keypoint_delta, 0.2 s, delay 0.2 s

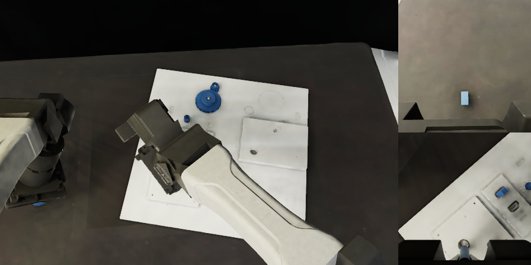R -41 668 203, -24 93 28, 77 0 64, 13. L -294 684 189, -48 85 -22, -41 0 91, 39. Camera 735, 1 91 42, 100 -1 0

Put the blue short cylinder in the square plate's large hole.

R500500500510500508490500492 L499495499493498507495499498
